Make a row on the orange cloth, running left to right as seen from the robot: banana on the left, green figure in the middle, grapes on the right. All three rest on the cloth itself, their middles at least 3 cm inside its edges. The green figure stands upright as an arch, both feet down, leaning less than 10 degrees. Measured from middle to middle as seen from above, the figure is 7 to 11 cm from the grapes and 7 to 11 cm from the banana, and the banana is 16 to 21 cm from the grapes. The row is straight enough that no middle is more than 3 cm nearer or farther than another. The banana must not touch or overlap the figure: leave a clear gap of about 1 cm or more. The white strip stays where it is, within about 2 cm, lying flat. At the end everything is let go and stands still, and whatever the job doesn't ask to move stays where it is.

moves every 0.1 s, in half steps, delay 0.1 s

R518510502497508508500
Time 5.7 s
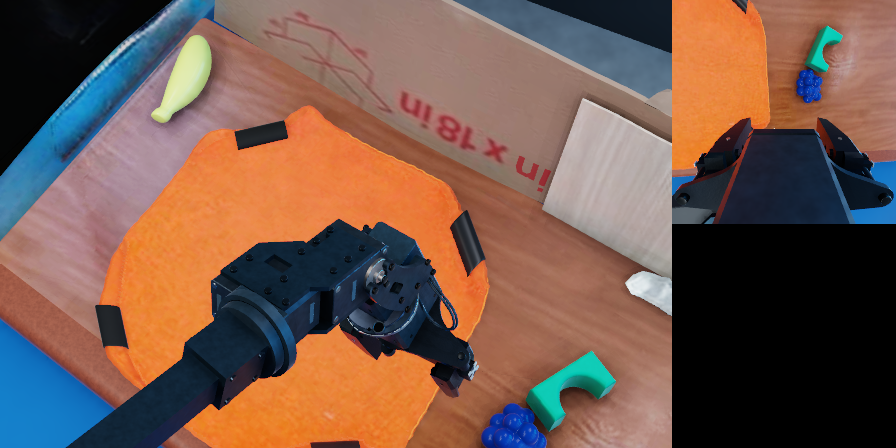C562 R514675317529596500419524553056

R536526502492518521500
R555536505489524527500
R562542502487526529500
R544532500492518521500
R544534498492516521500
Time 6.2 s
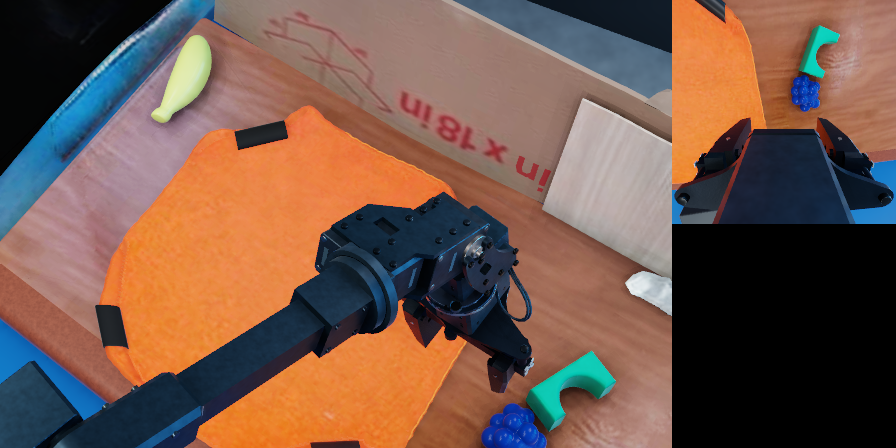C562 R524681320515599493424516563056

R554538501490520525500
R546534499490518521500
R544538498490518523500
R551540503491522527500
R544534500492518519500
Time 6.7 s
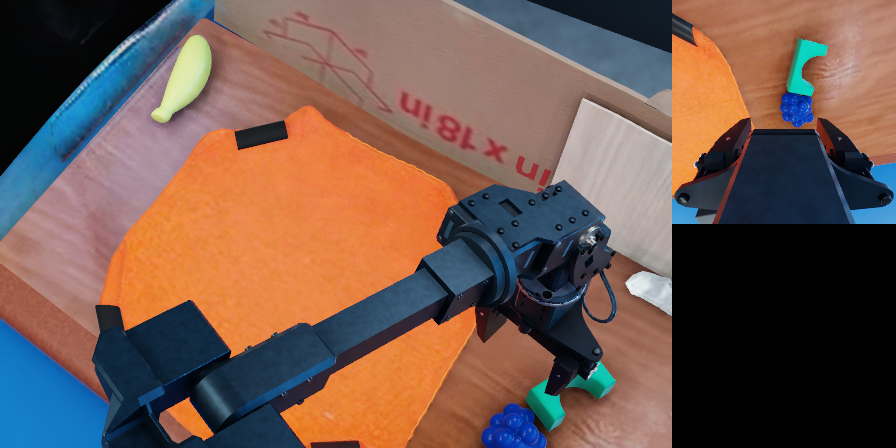C562 R536687322497599485430508571056

R538536498494518519500
R534532499494518521500
R534532499494516519500
R528530495494514517500
R516520494497508508500
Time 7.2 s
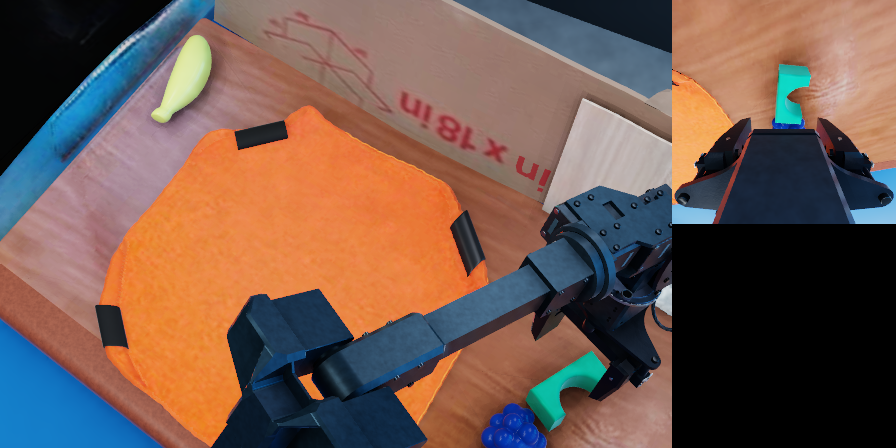C562 R545693323482597481439504579056

R510520495499508508500
R510518495497510510500
R509520493495508513500
R509520493497508512500
R509518493497508510500
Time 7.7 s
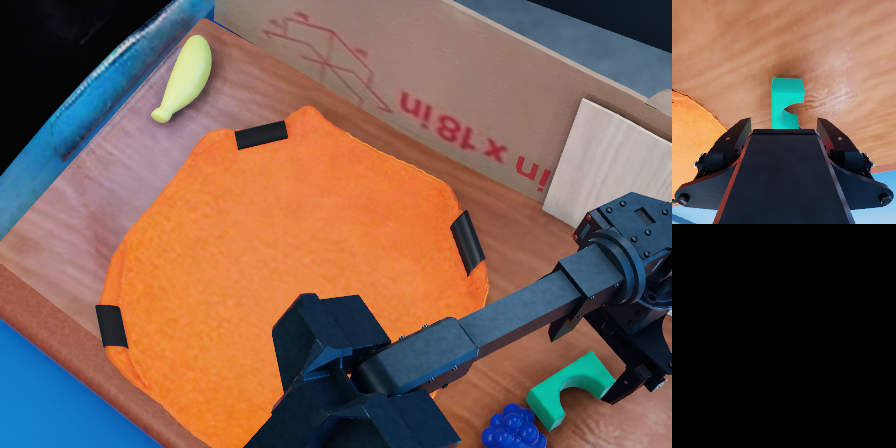C562 R548697324475595480443502582056

R509518493497508510500
R507518493497508510500
R503514494499506508500
R501508492498504504500
R499506492
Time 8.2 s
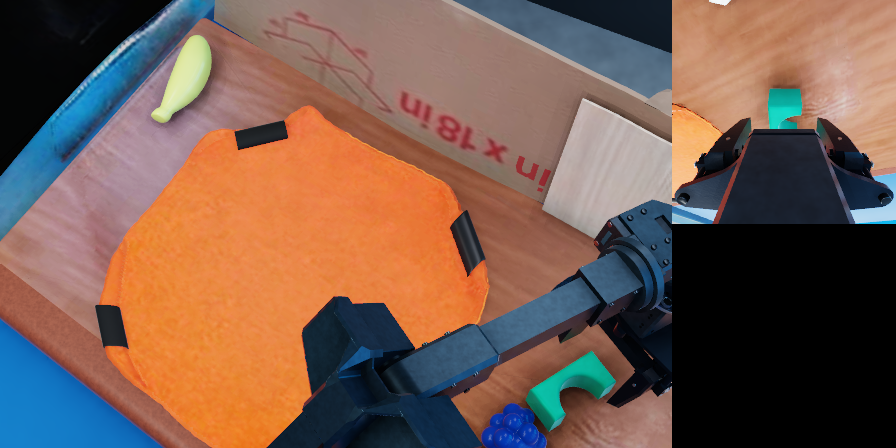C562 R550699324471594480446501584056

R499506492
R501504492
R499504492
R499504492
R501504492
R501506492
R499506492
R499504492
R499504492
R501506492
R503524494499504506500
R506542497499504508500
R501550494499504508500
R497548492
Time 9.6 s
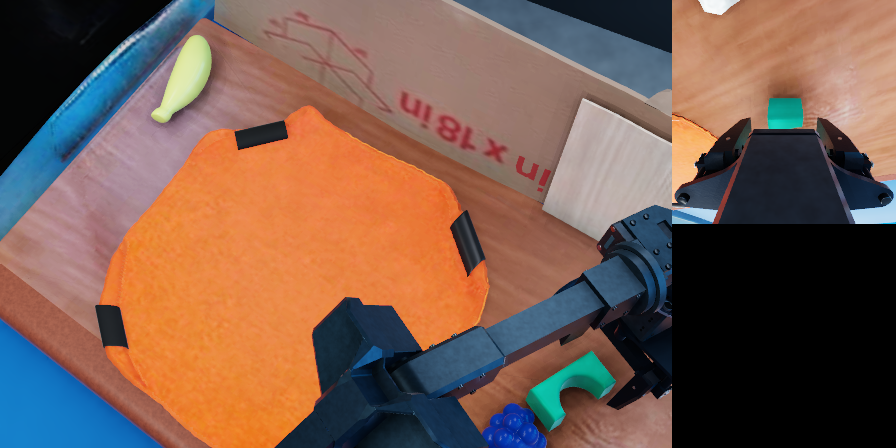C562 R550703325469593480447501585056

R497534492500502502500
R497524492
R497518492500502502460
R497512492500502502460
R499510492500502502460
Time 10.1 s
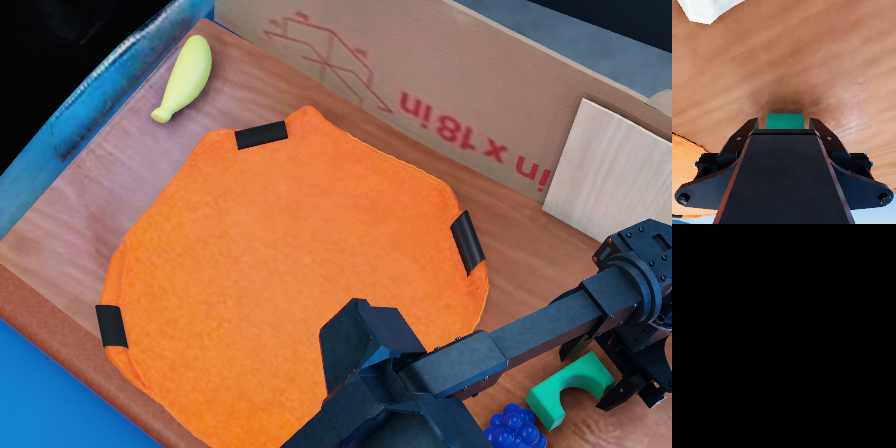C562 R550707325470593480447500585037

R499508494500502502471
R499508494500502502471
R499508494500502502471
R502478496
R504448498
R496444498509500491490
R488450503518500476490
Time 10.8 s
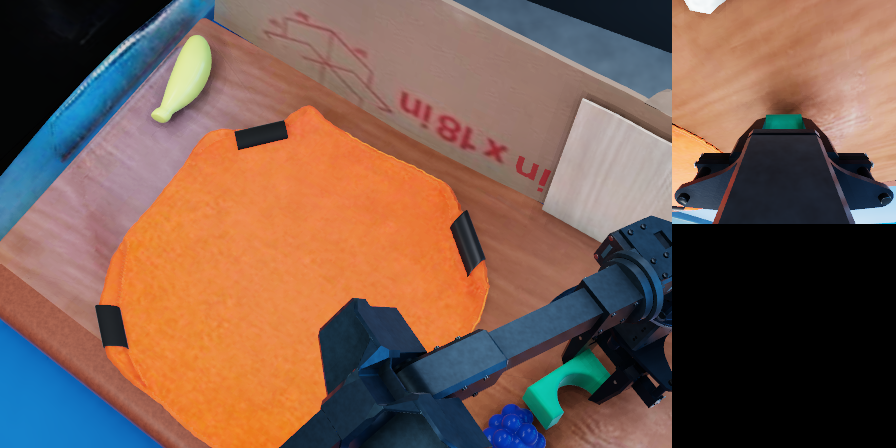C562 R550704324469593480447500585030

R488466501513500485490
R492490497
R498504496
R498506496
R498508496
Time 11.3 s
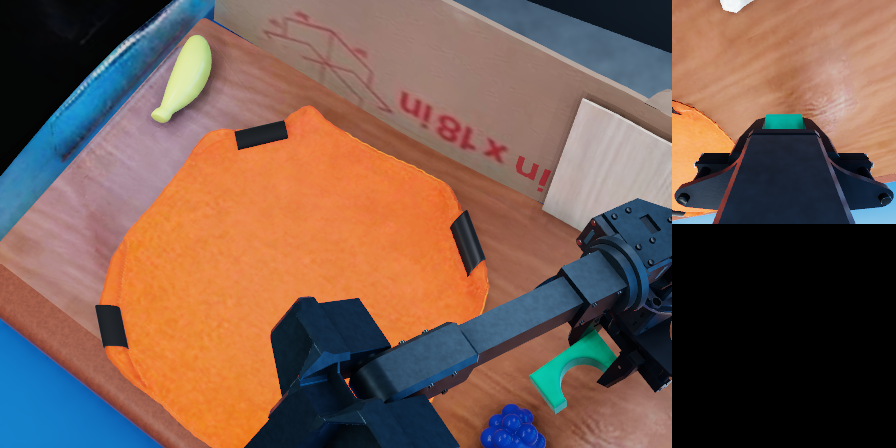C562 R550696325480597487447500585031

R498508496
R498508496
R498508496
R498506496
R498506496
R498508496
R498508496
R498508496
R500504498
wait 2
R484490506509500487490
R471480513518498474490
R455476514519498472490
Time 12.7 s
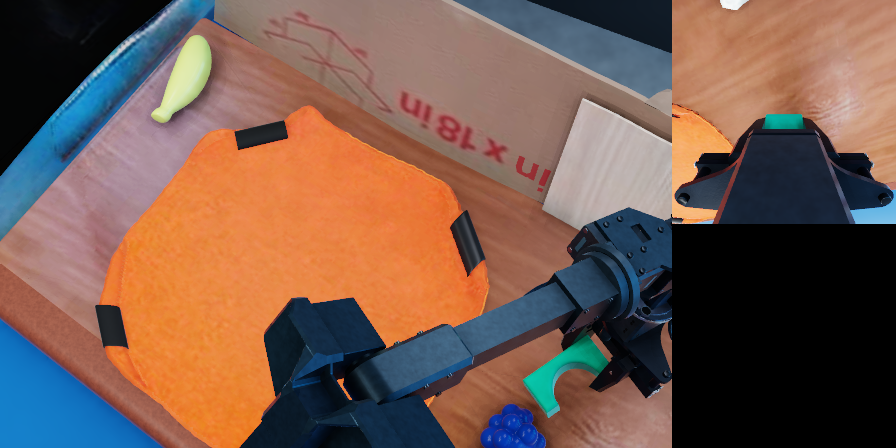C562 R548698324484598491447499585030

R448472521521498470490
R438484522519496470490
R438488522519496470490
R438488520519496472490
R440488520521496470490
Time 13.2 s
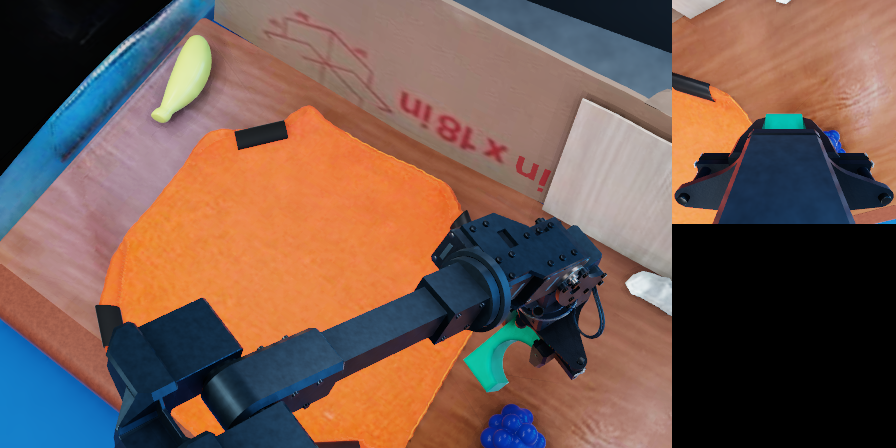C562 R536694329511599510446498584030

R438490520521496470490
R436492522519494468490
R434494525519492468490
R432494525519492470490
R432496525519492472490
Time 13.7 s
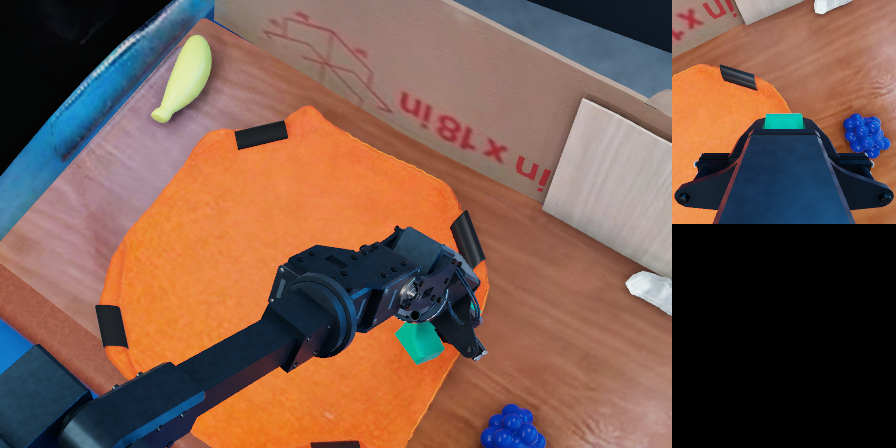C562 R521692334538588527446497584030

R436498524517492472490
R454500519510490483490
R454500519510488481490
R449498517518496474490
R436506522517492470490
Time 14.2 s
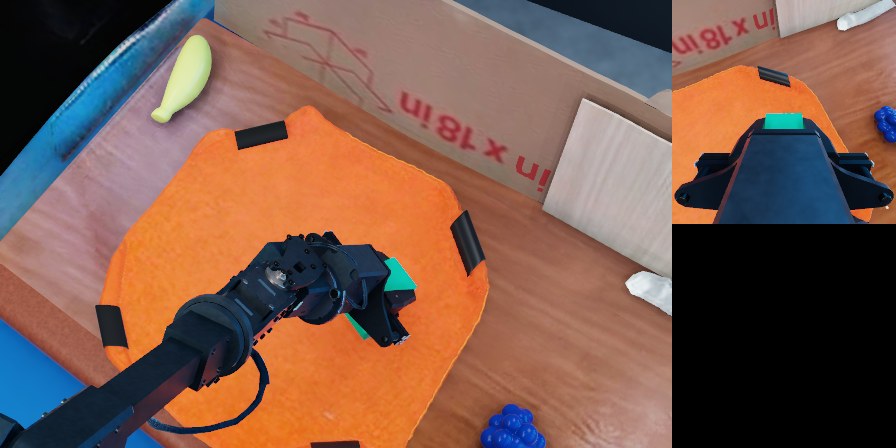C562 R509692339554573541444496583030

R436510522517490468490
R438512522517490468490
R440514520515492468490
R453518517511492473490
R465522514510492477490
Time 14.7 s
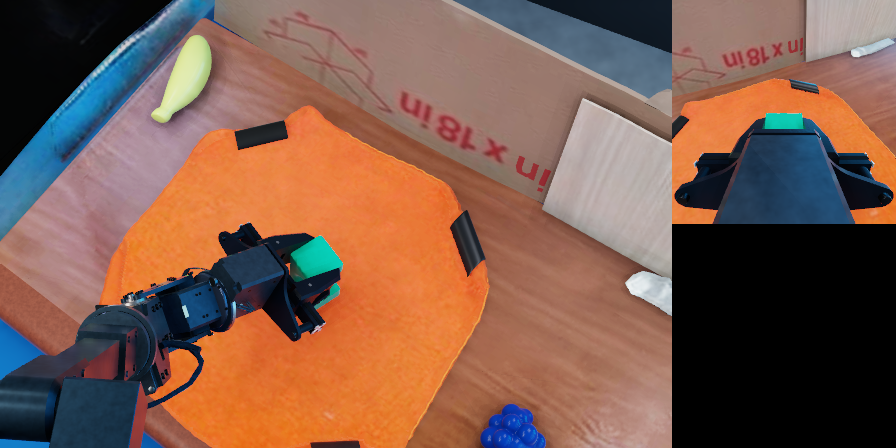C562 R495693343570548553442496581030

R482520506505496487490
R492518503497496494490
R498510500
R498506500
R498500502500498498527
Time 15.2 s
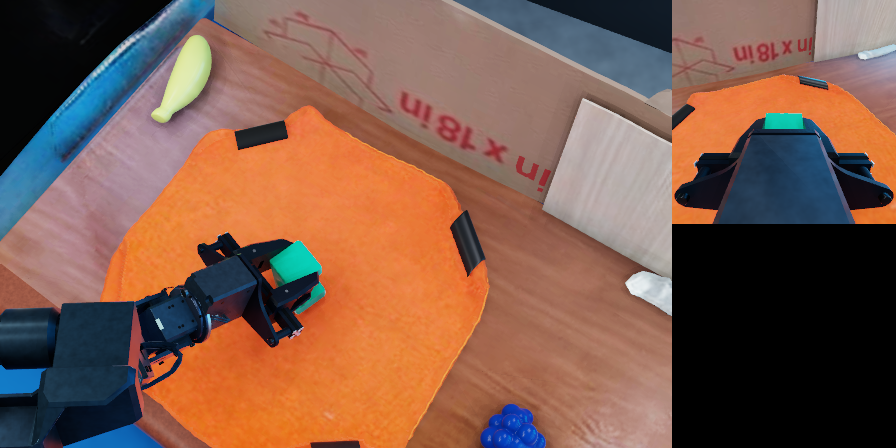C562 R492697344573541555440499580030

R498500502500498498527
R498500502500498498523
R498500502500498498505
hold
hold
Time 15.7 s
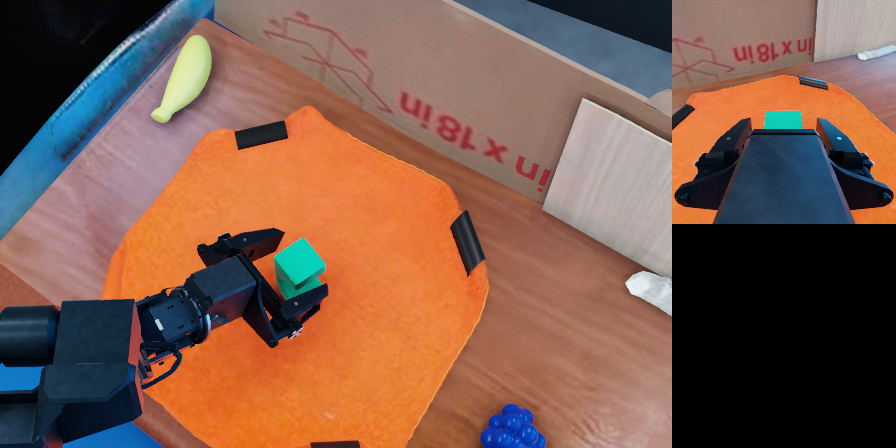C562 R492697344573541555440499580055

hold
R501496506500512500500
R503492508498528502500
R501492508500534502500
R499492508502534502500
R498496504500534504500
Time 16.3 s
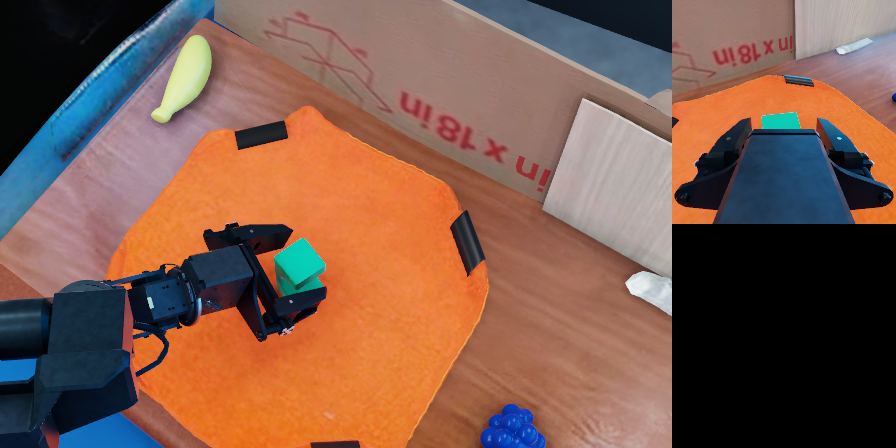C562 R493696344581543539456500590056

R500498502498536504500
R498498504500536504500
R498500504500536504500
R500500502498534504500
R500500500498534504500
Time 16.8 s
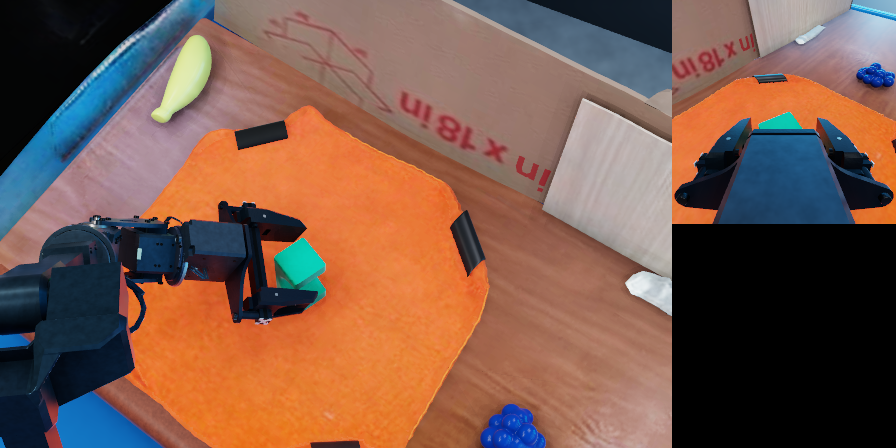C562 R493696344588547511487500599056

R502500500500538504500
R504502500500536504500
R504502500500536504500
R502502500500538504500
R504504500502538504500
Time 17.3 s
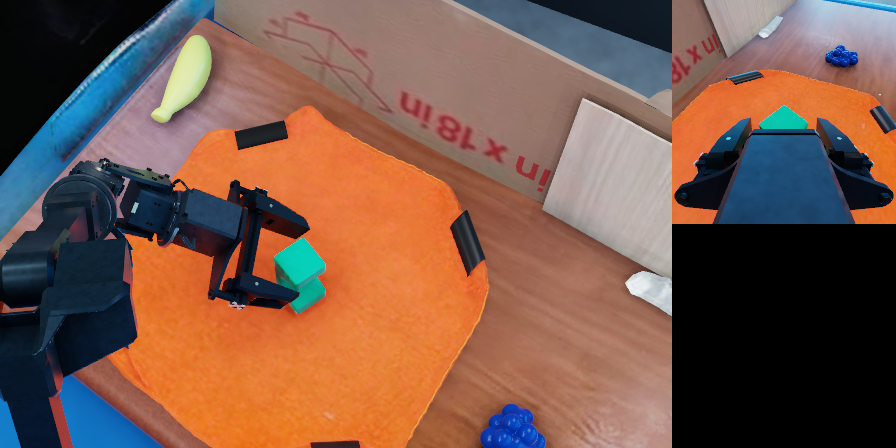C562 R491696344585550485518500598056

R504506500502538504500
R504506500502540504500
R504506500500540504500
R504506500502540504500
R504508500502540504500
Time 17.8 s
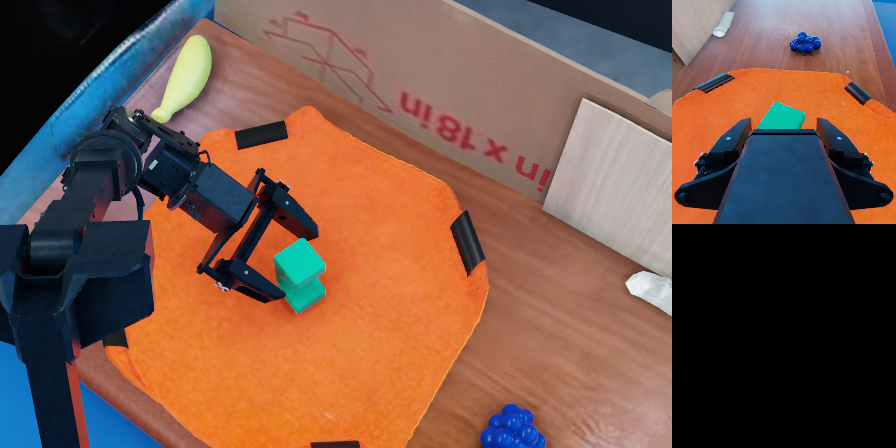C562 R491697345574554459548501588056

R502510500502540504500
R502510500504540502500
R502510500504540502500
R502510500502538504500
R504508500502524502500
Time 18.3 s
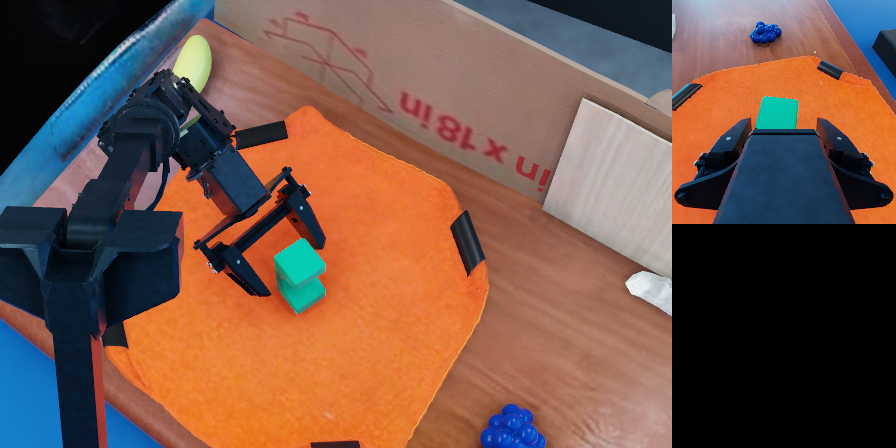C562 R490699345555557439574500567056

R506502499502510500500
hold
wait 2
R508498497500506500500
R511498493500508500500
R511500493500508500500
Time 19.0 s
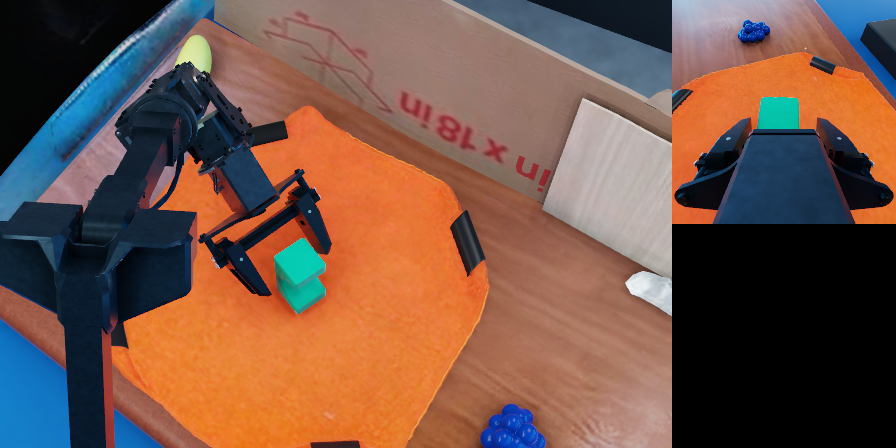C562 R491700345550558435579500561056

R510500495
R504500496500502500460
R502498498500502500460
R502498500500502500460
R502500500500500500471
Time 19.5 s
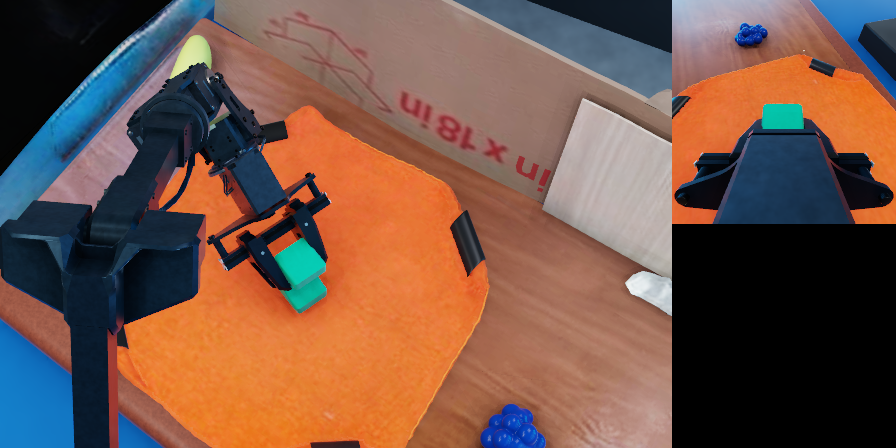C562 R492700344548557434581500559030

R500500500500500500471
R502500498500502500471
R502492498505498506490
R500482496509496511490
R500486496516492522490
R502492500523488530490
R504494498525490530490
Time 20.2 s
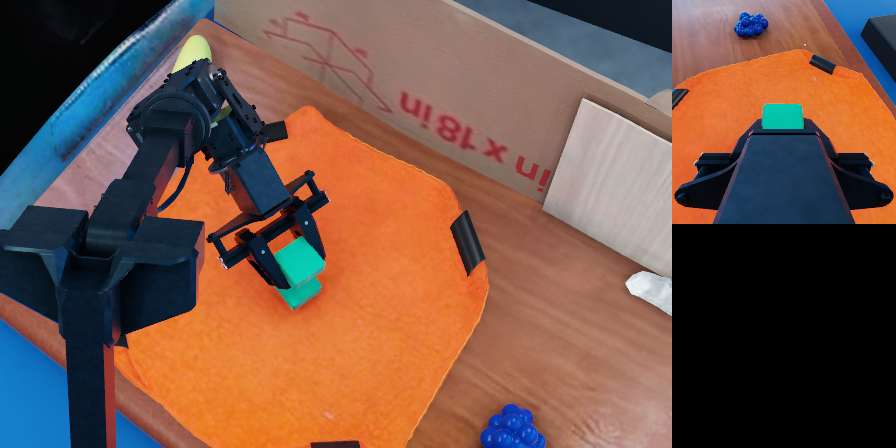C562 R492699344544567440578504562030

R506492497525490530490
R504492500525490530490
R504494500525490530490
R506496497516494517490
R506496497506500503490
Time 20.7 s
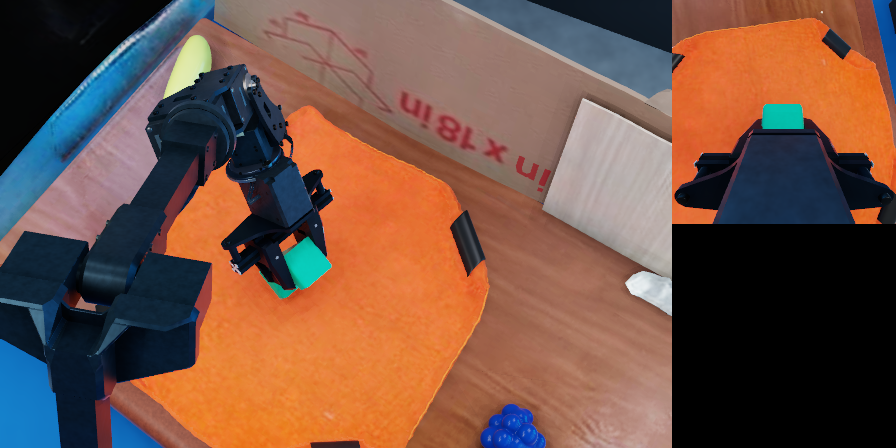C562 R492697344528586458570511570030

hold
hold
hold
R500496500511494513490
R500490502520490524490
R504484500523494528490
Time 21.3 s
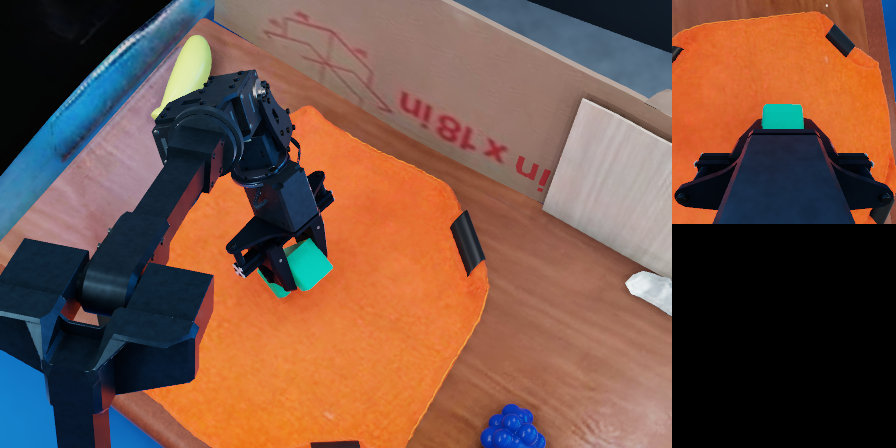C562 R492697344523590464567513574030

R506488499523494528490
R506500499523492528490
R506508497525492528490
R506514497523494528490
R506512497521494528490
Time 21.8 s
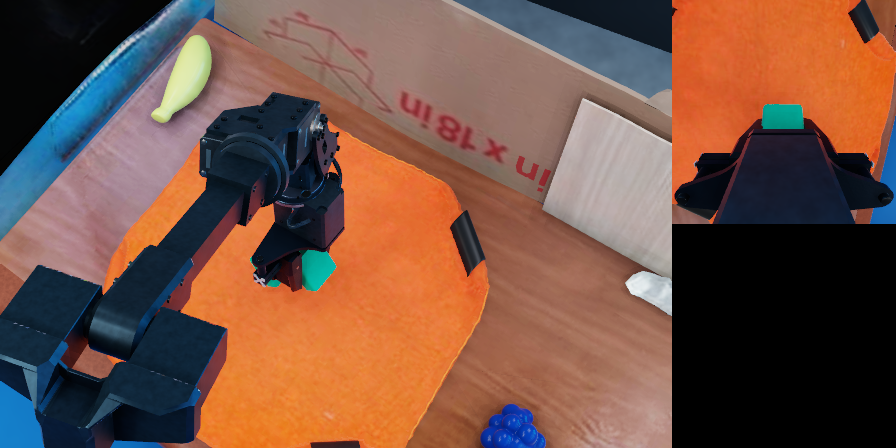C562 R493697344499599484556514582030

R506516497521494526490
R506518497523494526490
R504522498523494528490
R504524498521494528490
R504522496521494528490
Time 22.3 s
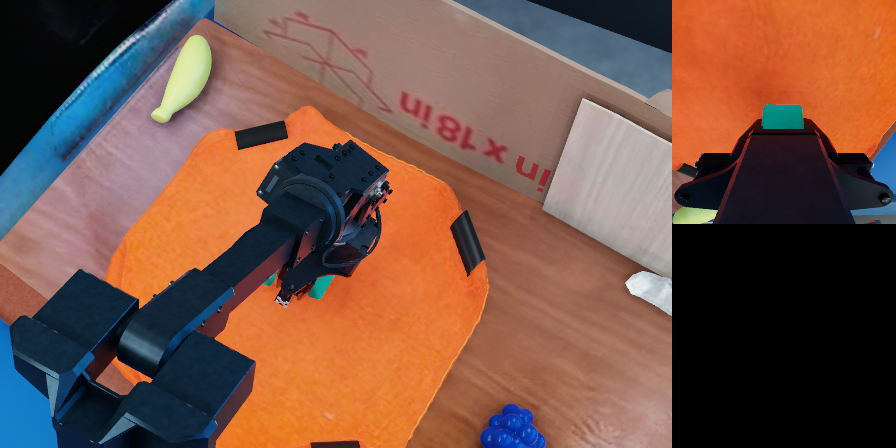C562 R493700344474596505545508589030

R499520494519494528490
R501520494519496528490
R500520496519494528490
R497514494508496519490
R497514492501500512490
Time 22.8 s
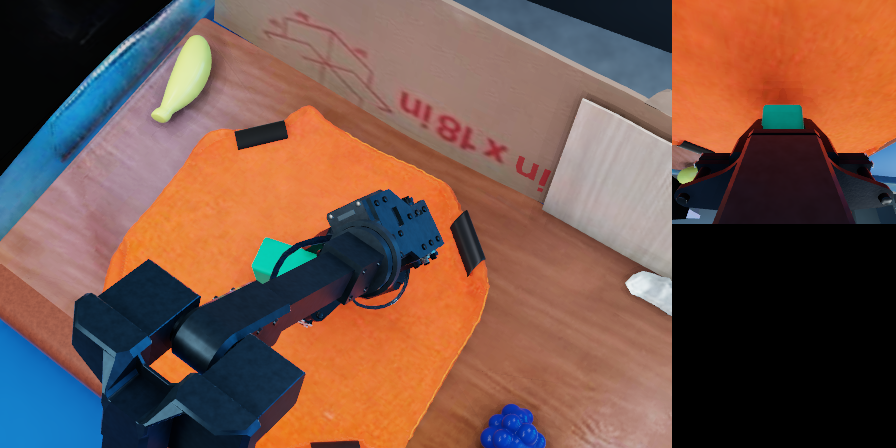C562 R493704345453586520538499593030

R498512496503498510490
R498512496501498506490
R500510496
R500504500498500502519
R498504500498500502519
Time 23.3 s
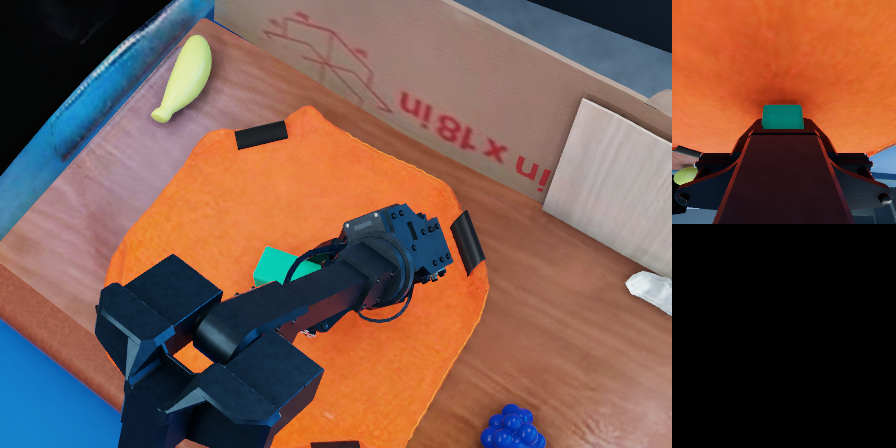C562 R493706344449583521537500593031

R498504498498500502515
hold
hold
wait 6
R504474502500498500509
R508450503502494498509
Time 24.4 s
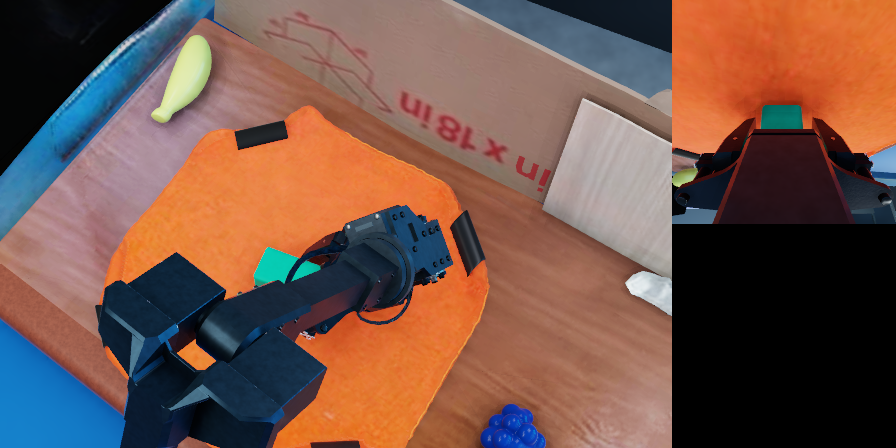C562 R493707343447583519536502593049

R518450494505482489505
R527456489508472483500
R534466481508468483500
R536472476506468483500
R542476474506470483500
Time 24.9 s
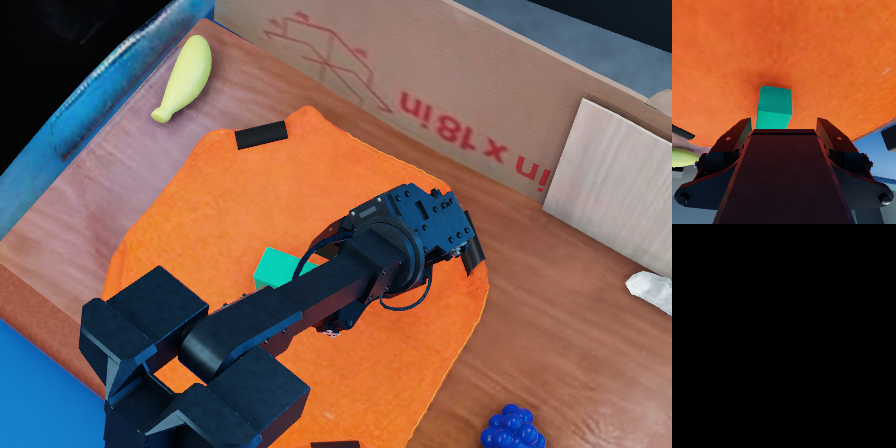C562 R497699340449586510517498599056

R543480472508468483500
R545482469508468483500
R545482467506470481500
R545486467506470481500
R545488467506468483500
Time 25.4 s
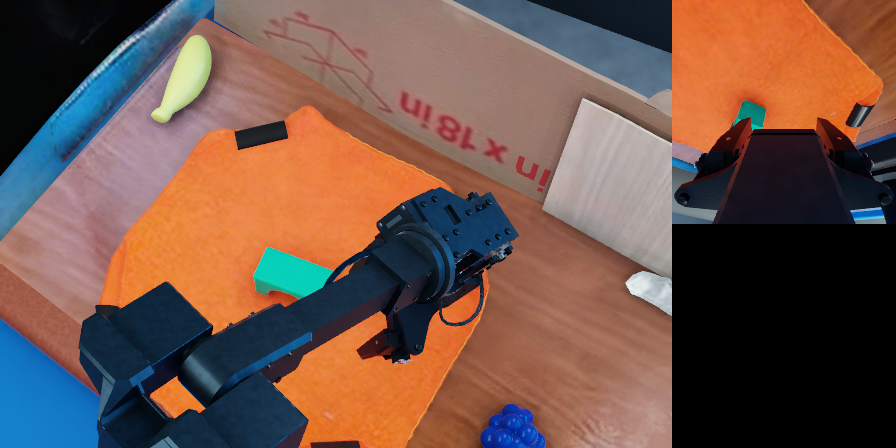C562 R507695332460591502486492599056

R547492467506468483500
R549492467506468483500
R549496467506468483500
R549496467506470481500
R545500465506470481500
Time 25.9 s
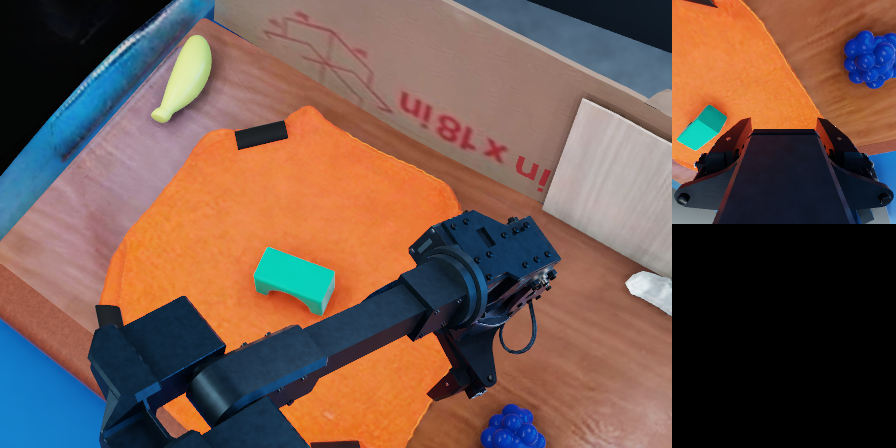C562 R518694324471595495455490589056

R545504467508468481500
R541508466506470481500
R541512464506470481500
R524506478503484490500
R520508482503488490500
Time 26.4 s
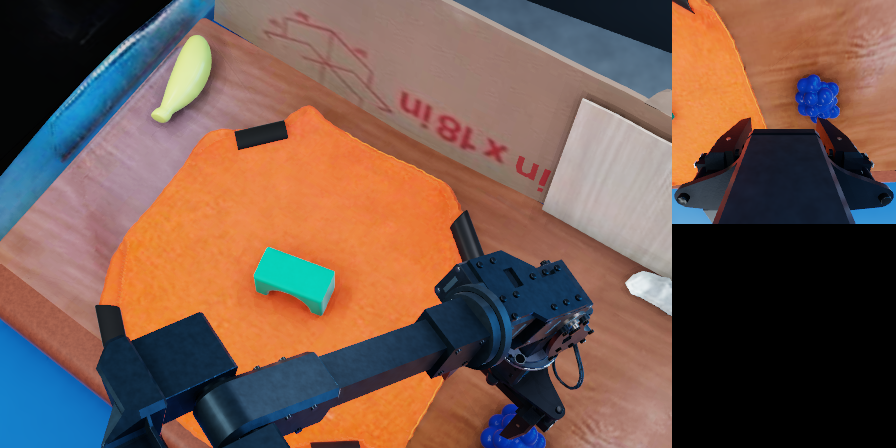C562 R528696316486599496431493572056

R522512484505478487500
R520514482503480490500
R515508488501490492500
R509510493501492492500
R508512495503488492500
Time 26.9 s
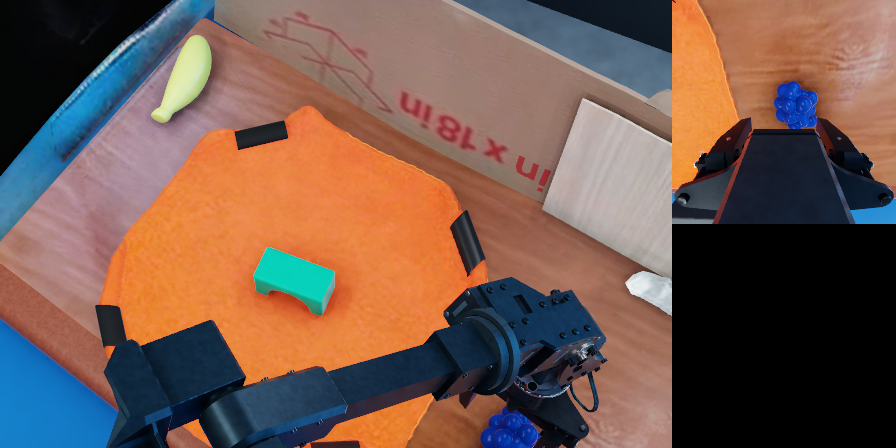C562 R532698313493600497422496562056

R506514495501488494500
R507514493501490494500
R510512495503490492500
R507512493501490494500
R506508495501492494500
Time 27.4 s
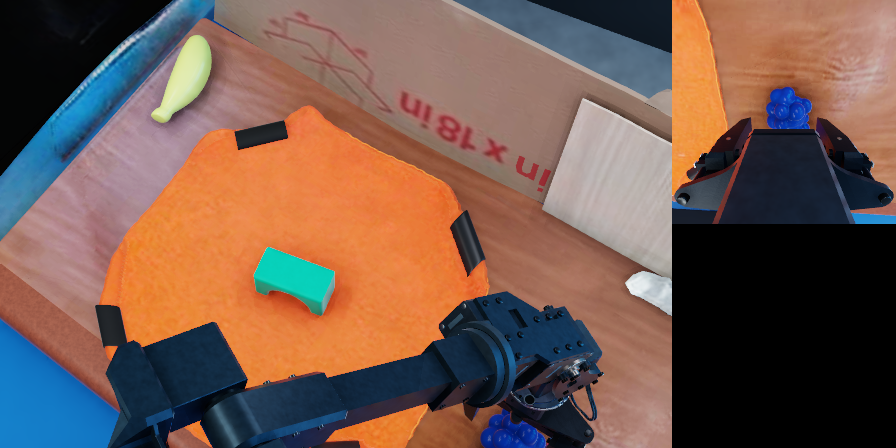C562 R533700312498600499416499554056

R504504498
hold
hold
R504500500
R504498500
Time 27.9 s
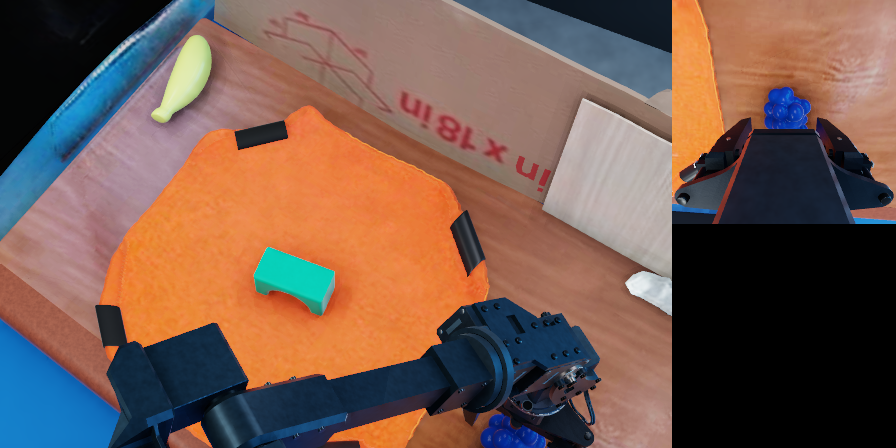C562 R533701312500600500415500553056

hold
hold
R504518500
R504538500
R500540500
R498534498
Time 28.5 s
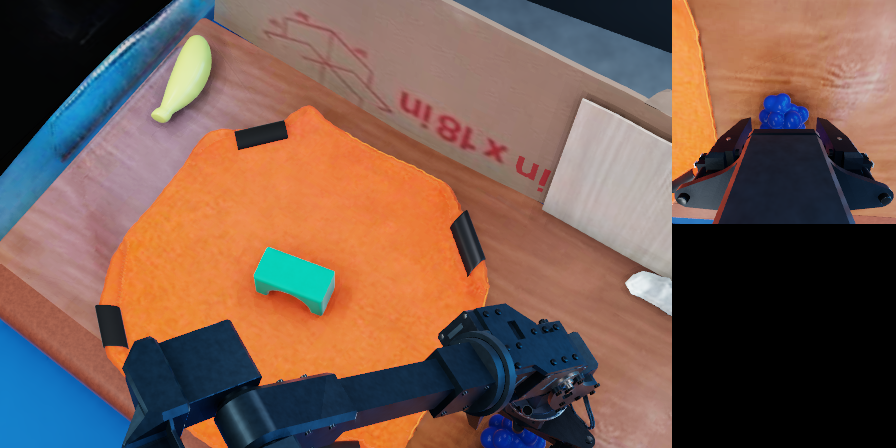C562 R534705312501600500415501552056

R500522500
R498516500
R500510500500500500460
R498504500500500502460
R500502502500500500460
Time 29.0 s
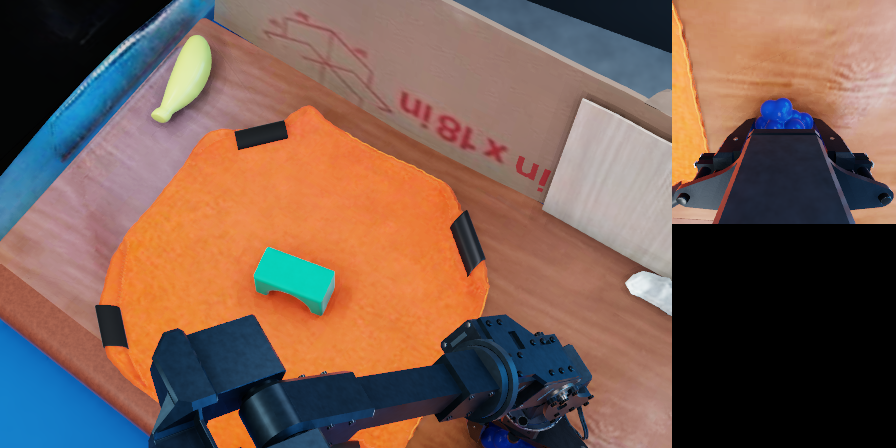C562 R534709312501600499415501552047

R500502502500498500460
R498502502500500500460
R500478504
R503452506
R489458511
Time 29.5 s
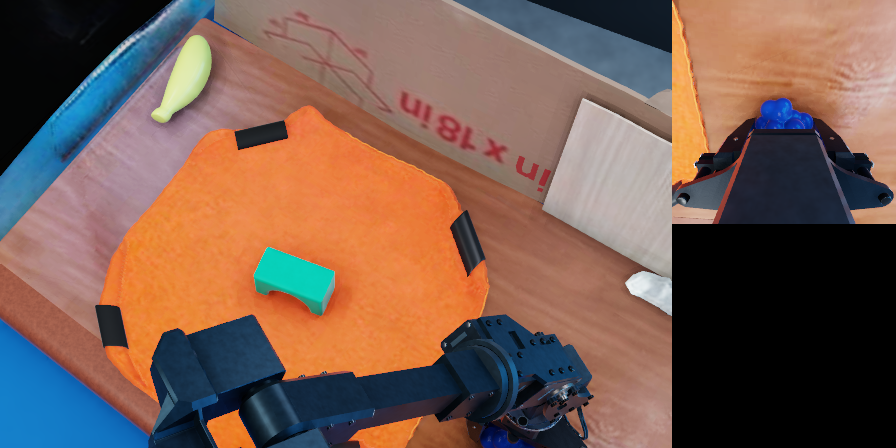C562 R533709311499600498415500552047

R484474520
R478486520
R478490518
R479490516
R483494512
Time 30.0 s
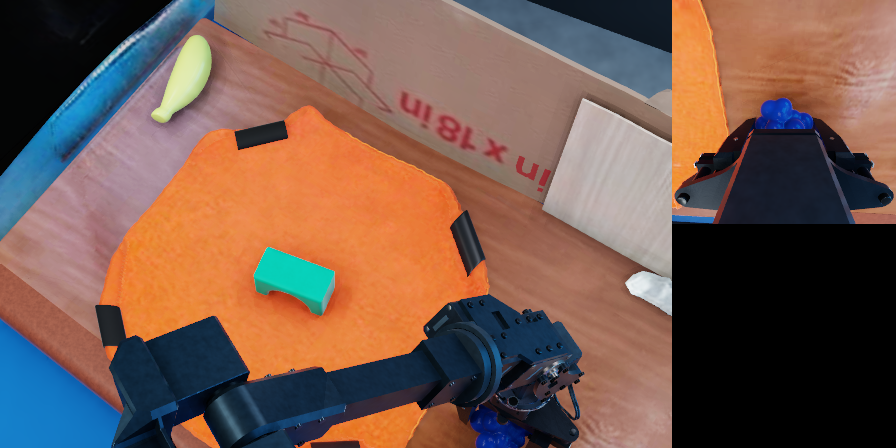C562 R531704314501600500416501554047

R483494512
R481494512
R483492512
R487494509
R493496507
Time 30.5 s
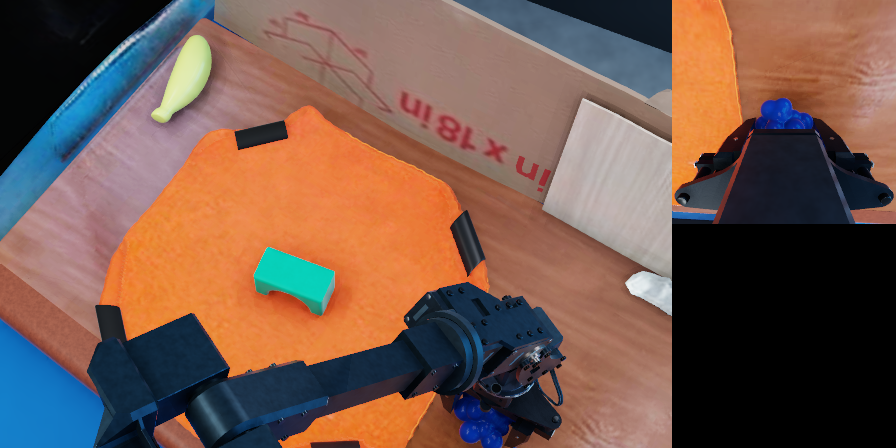C562 R528703316500600500415501553047

R494496505
R494496505
R494498505
R496496504
R494496505
R496496504
R494498505
R494496505
R496498502
R496498504
R496496504
R496496504
R480496518
R463496532
R446498546
R443500552
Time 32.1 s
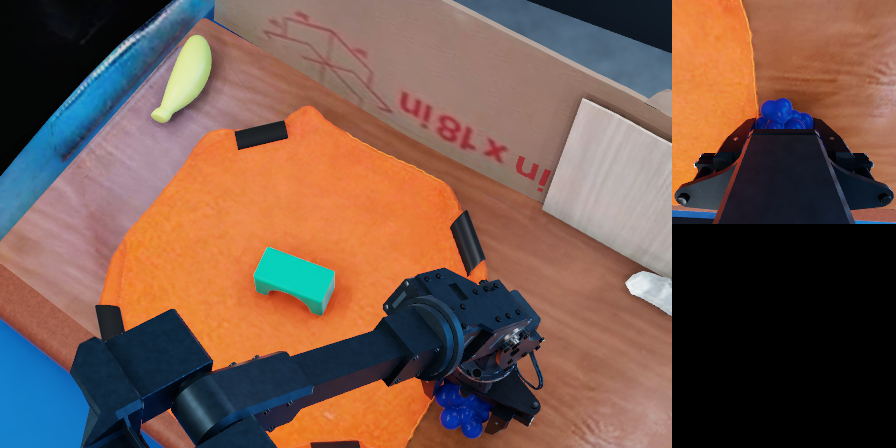C562 R524703319499600499416500555046

R447500550
R465500532
R472506523
R474512521
R474512523
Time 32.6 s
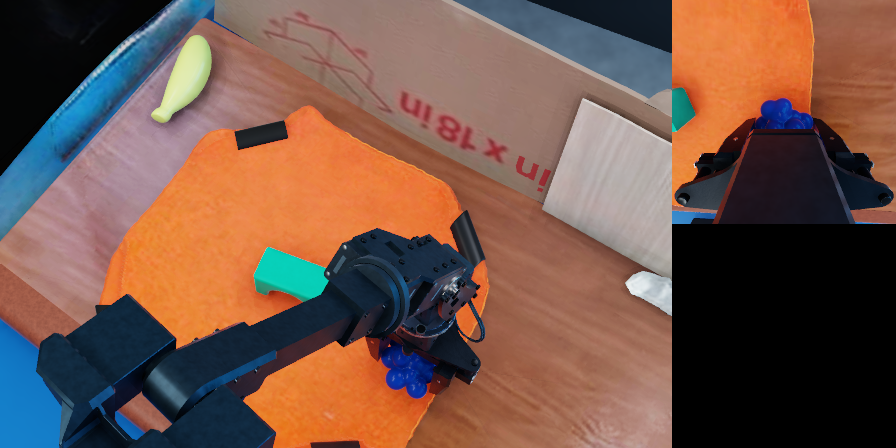C562 R514704327499600498416500554046

R476512520
R481510516
R487510511
R491512507
R494516505
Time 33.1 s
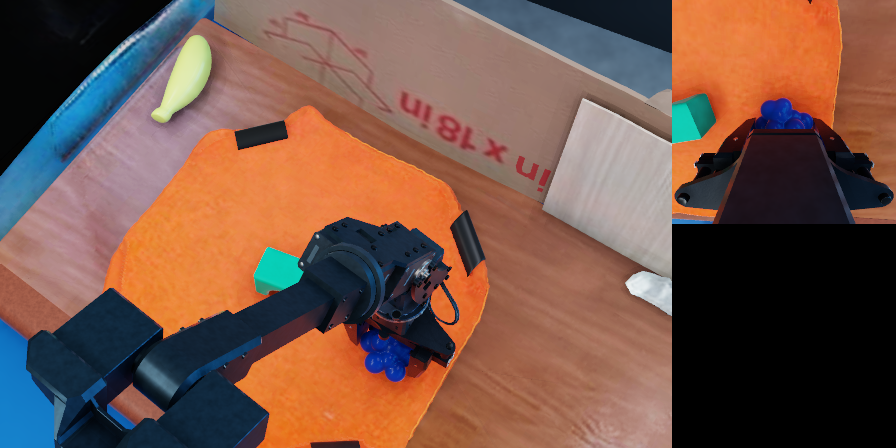C562 R511705330500600500415500553046

R494514505
R494512505
R494510505
R496508504500500498514
R498502504502500498511
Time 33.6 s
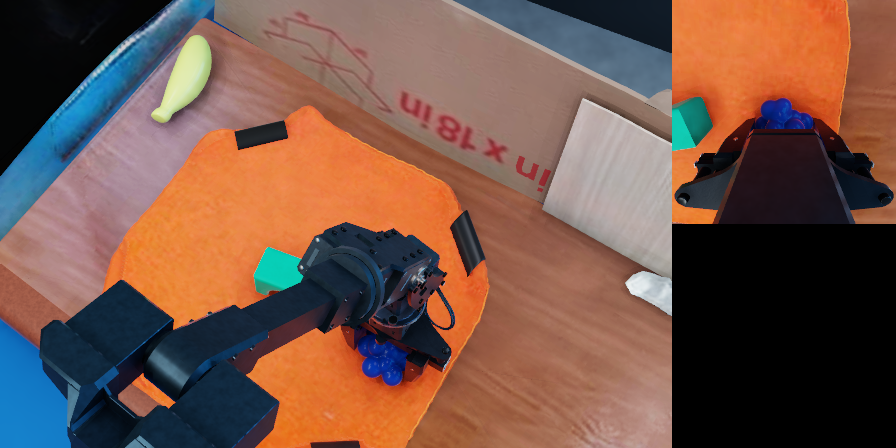C562 R510708331500600500416500554047

R496502504500498500509
R496502504
R496502502
R496500504
R494500505
